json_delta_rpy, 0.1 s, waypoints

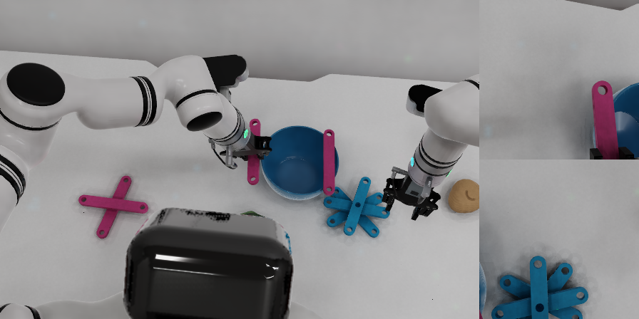R 359 -276 111, -1 1 -100, -28 -96 0, 39. L 435 -10 122, 27 -21 -94, 5 -97 24, 21. Camera -74 -33 1055, 47 4 -88, 9 -100 0

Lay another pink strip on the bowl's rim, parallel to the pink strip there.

{"right": {"position": {"x": -0.3, "y": -0.3, "z": -0.1}, "rotation": {"roll": 0.1, "pitch": -0.2, "yaw": -0.5}, "grip": 0.61}, "left": {"position": {"x": 3.7, "y": -16.6, "z": -2.0}, "rotation": {"roll": -0.7, "pitch": 0.1, "yaw": -0.7}, "grip": 0.12}}
